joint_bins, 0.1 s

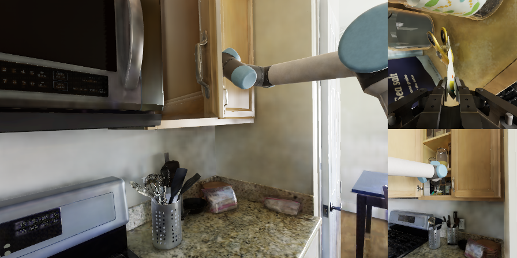R joints -196 -71 66 -121 -52 49, 774 78 561, 61 47 -64, -51 -40 -77, 11. Camera 178 614 497, 69 -72 -4, -72 -69 -3

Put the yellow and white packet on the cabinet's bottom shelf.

128 128 128 127 128 128 0
